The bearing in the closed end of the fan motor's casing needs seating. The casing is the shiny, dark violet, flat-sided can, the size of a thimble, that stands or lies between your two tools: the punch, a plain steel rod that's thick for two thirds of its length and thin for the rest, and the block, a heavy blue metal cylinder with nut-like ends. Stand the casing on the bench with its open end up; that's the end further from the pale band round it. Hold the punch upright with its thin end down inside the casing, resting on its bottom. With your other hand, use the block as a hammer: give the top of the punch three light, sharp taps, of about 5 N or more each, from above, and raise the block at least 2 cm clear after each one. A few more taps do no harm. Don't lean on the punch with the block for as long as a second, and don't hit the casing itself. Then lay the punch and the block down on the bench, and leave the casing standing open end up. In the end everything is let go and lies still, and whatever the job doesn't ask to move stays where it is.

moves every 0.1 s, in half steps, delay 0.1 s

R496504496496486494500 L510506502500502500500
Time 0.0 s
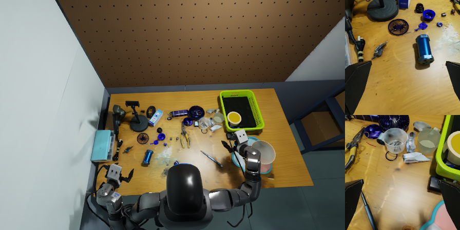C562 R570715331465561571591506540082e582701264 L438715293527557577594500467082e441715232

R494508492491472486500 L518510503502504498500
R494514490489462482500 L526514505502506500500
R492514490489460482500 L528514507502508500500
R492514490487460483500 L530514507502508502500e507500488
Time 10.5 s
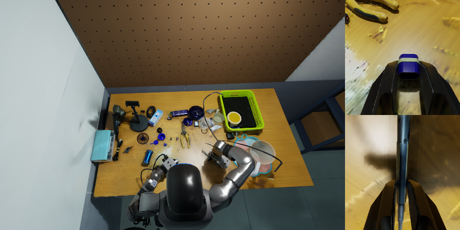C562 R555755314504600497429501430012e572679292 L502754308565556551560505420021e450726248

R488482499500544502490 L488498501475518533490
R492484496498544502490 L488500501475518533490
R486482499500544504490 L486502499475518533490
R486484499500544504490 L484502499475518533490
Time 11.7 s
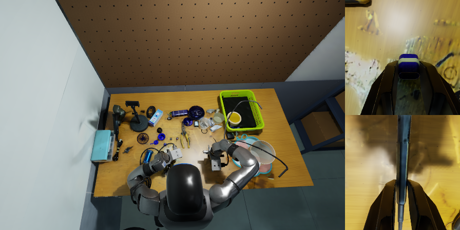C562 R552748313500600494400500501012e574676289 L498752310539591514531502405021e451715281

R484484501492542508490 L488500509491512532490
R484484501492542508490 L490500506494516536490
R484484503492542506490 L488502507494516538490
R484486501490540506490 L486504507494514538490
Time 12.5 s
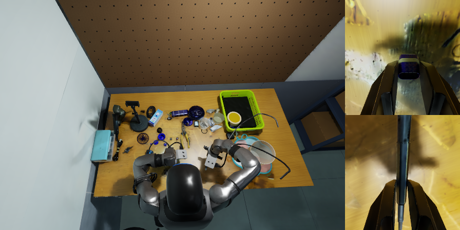C562 R549745311491599487409498542012e575675288 L495754310504600504511504401021e460703294

R488488503494526506490 L494496510499506520490
R488488503496526506490e508506492 L493494512499506520490
R488488503496526506490e508506492 L495494514501508520490
R486488507498518506490 L497494512501504514490
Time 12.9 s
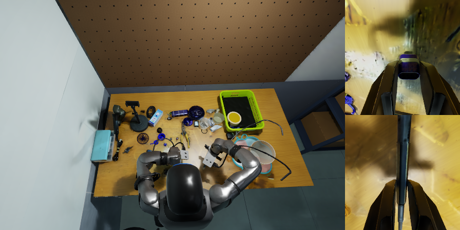C562 R549745310488598484417499556012e576675287 L494754310491600503503503400021e465700297

R484486509498518506490 L497494512501504514490
R488488505498522506490 L497492514501504516490
R486486505496526506490 L497492516501506520490
R488488505498520506490 L497492514503504514490
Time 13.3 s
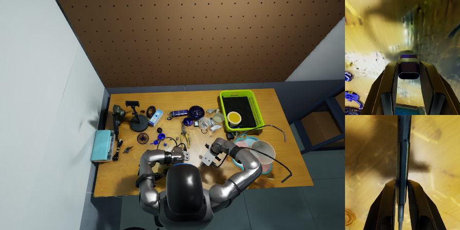C562 R548744311484597483425499566012e577676286 L493755310481598502497501400021e469697298

R486490505498520506490 L495492514503502516490
R486488505498520506490 L497492514503504516490
R486486505496524506490 L499490516501506520490
R488488505498520506490 L497492514501504514490
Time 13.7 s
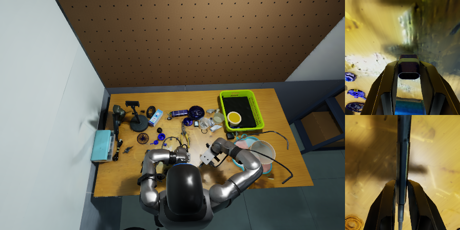C562 R547743310481597482433500575012e577675286 L492755311470595502491500400021e474695299

R490490506500512504490 L497490516502498508490
R490490506 L499490512
R490492506 L503488514506496498490
R490492506 L505488514506496498490
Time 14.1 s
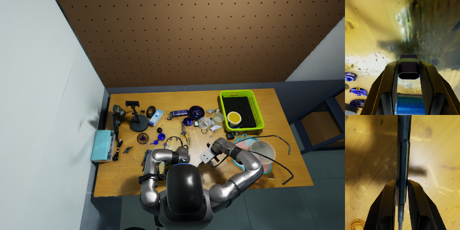C562 R546743310480596482437501578012e577675285 L492756311466594502489498401021e476694299

R492492508 L505488514506496498490e504484504
R492492506 L503490512504496498490
R494496504 L504496504
R498498502
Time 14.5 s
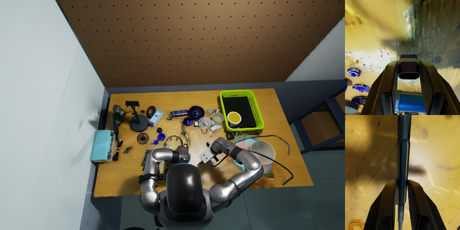C562 R546742311479596483438500578012e577675285 L492754312467594503491499400021e477693300

hold
hold
hold
hold
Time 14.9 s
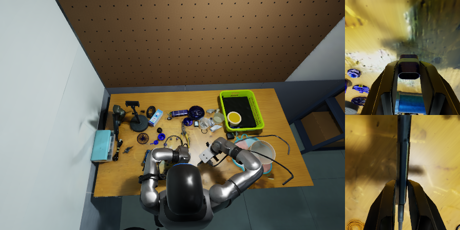C562 R545742311478596483437499578012e577675285 L492754312467594503491500400021e477693300

hold
L500506500
L500514500
L498518498
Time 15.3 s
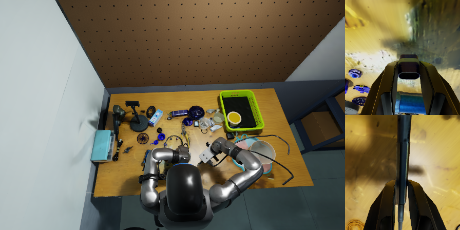C562 R545742311478596483437499578012e577675285 L493755312468595503491500400021e477693300

L498518498
L496512500500500502519
L496506502500500502519
L496502502502500502515
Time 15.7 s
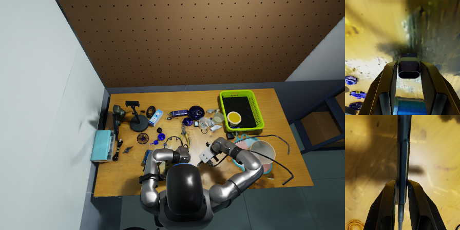C562 R545742311478596483437499578012e577675285 L493757312468595502491499400036e477695299

hold
hold
hold
hold
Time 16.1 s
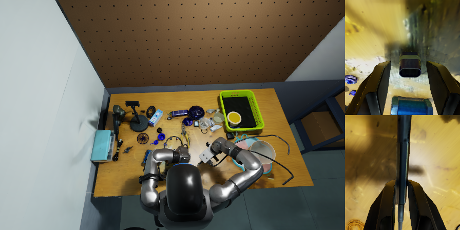C562 R545742311478596483437499578012e577675285 L492757312467594502492500400038e477695299

hold
hold
L500490500
L500480500
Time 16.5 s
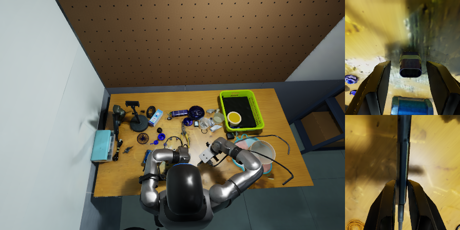C562 R545742311478596483437499578012e577675285 L492756312467594504491501400038e477694299

L500470500
L498468498
R494496500497508514490 L494470496498494490506
R488492501495516528490 L488474497497490480506
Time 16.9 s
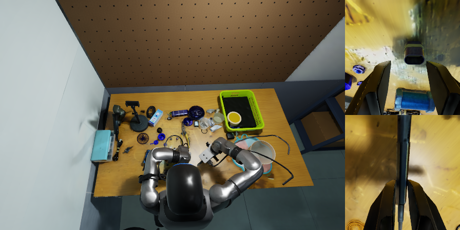C562 R545742310477596482438499578012e578675285 L492752313468594505491502400041e474692300

R480486503494522538490 L484480495499488470505
R472484505496524540490 L486484495498488464500
R466484506496524540490 L486484495500488462500
R466484506496522538490 L490482498502488460500
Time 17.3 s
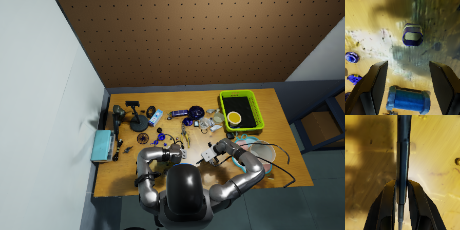C562 R542741310454587483451491586012e579677283 L486750313484599502501502400045e462691298

R464484506496520536490 L492482498502488458500e423496471
R464484508496520534490 L492480500502488458500e424492465
R464484506495520532490 L492482496500488456505
R464484506497518530490 L492484496500490456505
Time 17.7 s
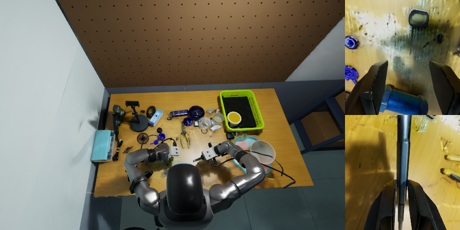C562 R536739310436576487464485592012e580679282 L482748312506600502512502401047e448692292

R464486506497516528490 L490482500504488460500
R464488506497516528490 L492482504506486462500
R464488506495516528490 L490482504509474470500
R464486506495516526490 L484482507513464475500
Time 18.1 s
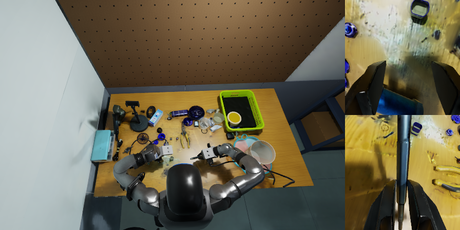C562 R531738310424565492476483596012e580681281 L478747312525597506524500403049e438693283

R464486506497514526490 L482482505513460481505
R466486504497514524490 L476482507513458483505
R464486502497512524490 L476482507513458483505
R464486504497512524490 L474484507513456483500
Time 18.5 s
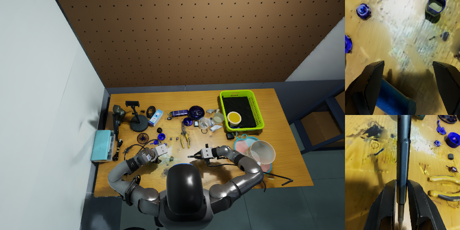C562 R525736311415553499488482598012e580684281 L473747312530593522551504414055e433696274

R464486502497512524490 L474484507513456485500
R466486502497512522490 L474482509513456485500e488522457
R466486502497512522490 L474482509515458485500e490524456
R464486502497512522490e500524496 L472482509515456485500
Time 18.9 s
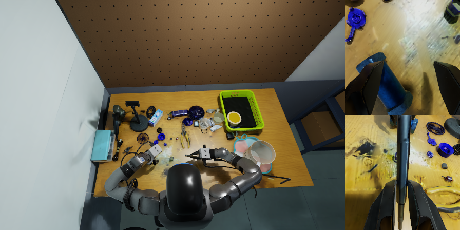C562 R519735311409542504497484599012e580687281 L468747312528589535572504431055e430699266

R466486502497512522490 L477478513515462485505
R466486504497512520490 L480482511513464485505
R466486506499510520490 L488484509512476489500
R466486502497510520490 L492486506508484492500
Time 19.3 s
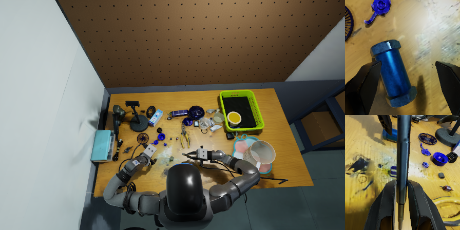C562 R514734311406532510506486599012e579691281 L464746314525585546584504447059e430702261

R466486502497510520490 L496488506506488494500
R466488502497510520490 L496492502504488494500
R466488500497510520490 L496494498504488494500
R466488500497510520490 L496494498504490494500
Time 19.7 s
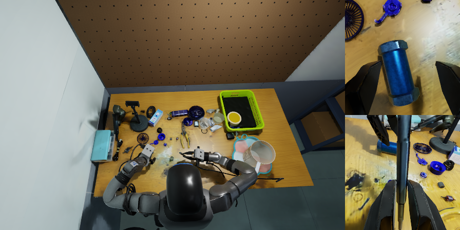C562 R509733312404523515513488598012e577694281 L463745314523584549588504452059e429703259

R468488501497510518490 L498494500504490494500
R466488498499508518490 L498494502504490494500
R478492497499506512490 L500494500502494494500
R478492495501504512490 L498494498502494496500
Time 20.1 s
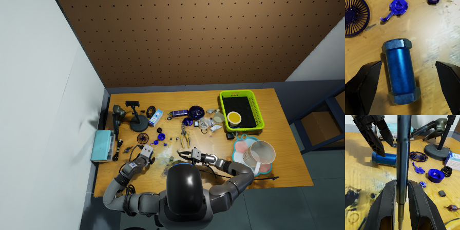C562 R504732312403515521520491598012e576698282 L462745314522582552590503457059e429703257

R478492497499504514490 L498494498502494496500
R476492495499504514490 L498496498502492496500
R480492497499504512490 L500496498502492494500
R480492497500504510490 L500496498502492494500
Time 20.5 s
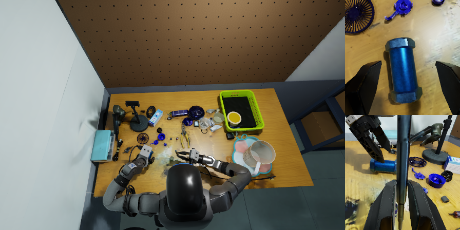C562 R500732313404508525525494597012e574701282 L461745314520582554592502462059e429704256

R480492495500502510490 L498494498502494494500
R484494495500502508490 L498494500502494494500
R486494495500500508490 L498496500504492494500
R488494495500500506490 L496496498504490494500
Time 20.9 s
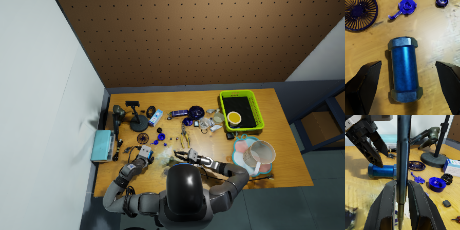C562 R498732313404505527527495596012e573703282 L460745315520581556594501465059e430704255

R488494495500500506490 L496496498504488496500
R488494495500500506490 L496492500504490496500
R486494493498500508490 L498494500504490494500
R488494495498500508490 L498496498502494494500
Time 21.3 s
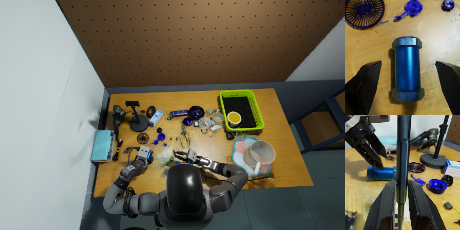C562 R497732313404503529529496596012e572705282 L459745315516579559596500473059e430705253

R488494495500500508490 L502494498
R488494495500500506490 L504494498
R488494493500500506490 L504496498
R488492493500500506490 L504498498
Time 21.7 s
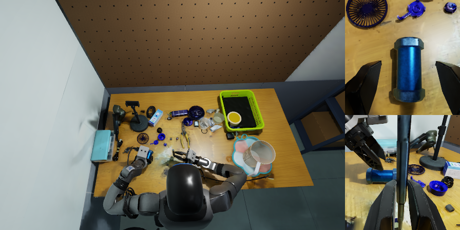C562 R496732313405501530530497595012e571706282 L459745315517579560596499473059e430705252

R486492493500500508490
R486492493500500508490e494514492
R486494493500500506490
R488494495500500506490
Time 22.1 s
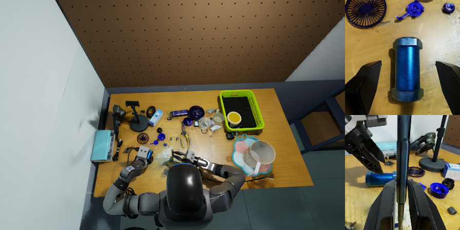C562 R494731313405498532532498595012e570708281 L459744315517579559596499473059e430705252

R486494493
R486496493498498506490
R486494493498498506490
R490494492
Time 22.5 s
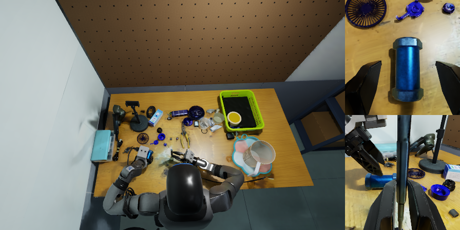C562 R493731313405497532532499595012e569709281 L459744315517579559596499473059e430705252

R494494492
R494494492
R494494492
R494494492
R494494492
R496496494
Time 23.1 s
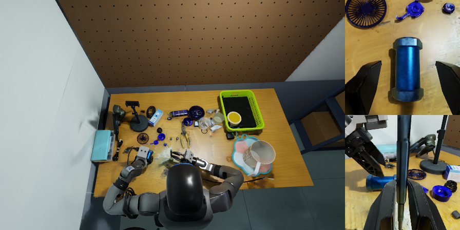C562 R492731313405496532532500595012e568709281 L459744315517579559596499473059e430705252

R498498496
hold
hold
R506508498 L500510500
R512514495500500498490 L500520500
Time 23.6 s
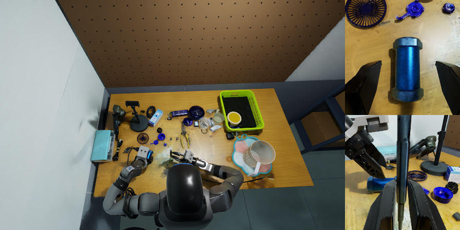C562 R492730312405495532532500595012e568709281 L459744315518579559596498473059e430705252

R510518498 L498528500
R506516500 L498532500
R502516500 L498532500
R502514500 L500532500
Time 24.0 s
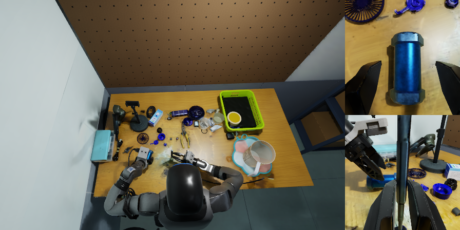C562 R493733312406495533533500595012e568710280 L459749314518579559596498473059e431707251

R502512500 L500530500500498502496
R502512498 L500530502
R502512498 L500522500500500500495
R502512498 L500514502
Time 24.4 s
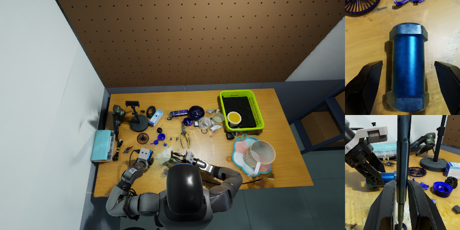C562 R494734312406495533533500594012e567711279 L459754314517579559597498474056e432709251

R500512500 L502506502500500500460
R500512500 L502504500500500502460
R502512498 L502502500500502500460
R504512500 L502502498500502500464
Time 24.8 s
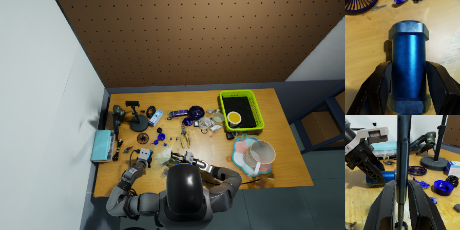C562 R493735312406495533533500595012e567712279 L459755315517579559597498474036e432709251

R502510500 L502494500500500500464
R500510500 L502486500500500502464
R502510498 L502484500
R502510498 L504478502
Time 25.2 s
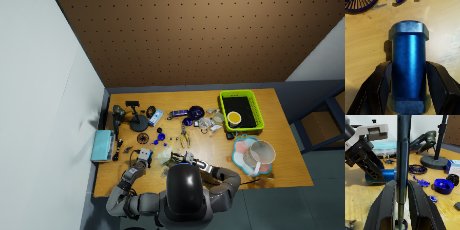C562 R493737312406495532532500595012e566713279 L459754314517580558596499474036e432709251

R502510500 L506474508
R500508500 L506474508
R502508500 L508476508
R502508500 L506476506
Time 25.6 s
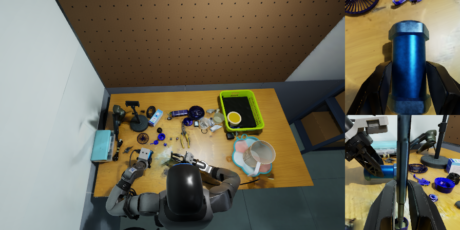C562 R493737312405496532532500595012e566713279 L459752314516580558596499474036e432709251

R502508500 L506476506
R502508500 L506478506
R502506500 L506480508
R502506500 L506480508
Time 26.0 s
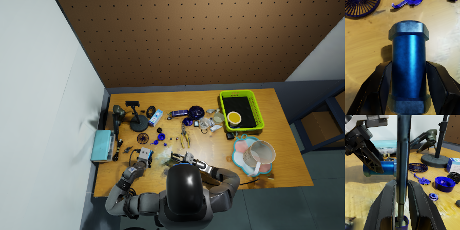C562 R493738312405496532532500595012e565714279 L460750314517580558596499474036e431708252

R500506500 L504482506
R500506500 L504482506
R500506500 L504482506
R502506500 L504482508
